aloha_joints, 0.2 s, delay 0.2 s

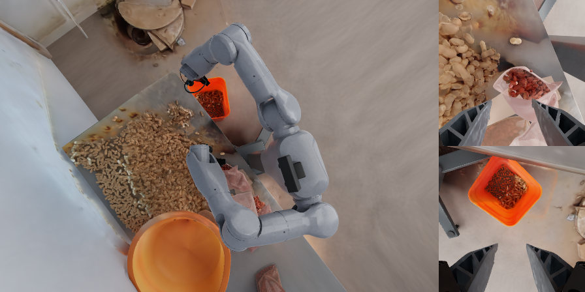R joints 44 -27 -111 -87 75 26 23, 215 -560 35, -12 -14 -98, 50 -86 6, 32. L joints -22 -103 37 -83 -72 54 -52, 286 -71 151, -15 22 -96, -96 22 20, 46. Camera 248 -114 1255, -1 -4 -100, -95 30 0
[-0.390, -1.792, 0.646, -1.456, -1.248, 0.947, -0.906, 0.55, 0.773, -0.468, -1.930, -1.519, 1.313, 0.452, 0.404, 0.39]

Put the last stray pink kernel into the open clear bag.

[-0.446, -1.759, 0.642, -1.526, -1.331, 0.920, -0.828, 0.60, 0.773, -0.468, -1.930, -1.519, 1.313, 0.452, 0.404, 0.41]
